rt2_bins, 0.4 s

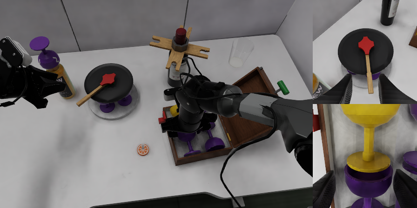R 286 -112 68, 5 0 -100, 12 -99 1, 64. L 385 210 223, 45 -62 -64, -81 -59 0, 29. Camera 17 1 694, 51 -5 -86, -10 -99 0

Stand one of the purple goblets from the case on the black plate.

0 128 128 121 128 128 128 87 128 128 128 128 128 128 176
